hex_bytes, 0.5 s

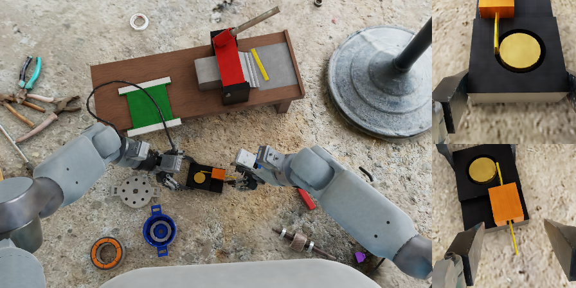R 38 1141 268, -59 80 15, 33 6 94, 53. L -60 1181 267, 75 65 -13, -18 2 -98, 70. Camera 1197, 0 96 29, 100 0 0

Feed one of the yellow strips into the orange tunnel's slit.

80A7EB8116D36BCC22303800800800800800800B72
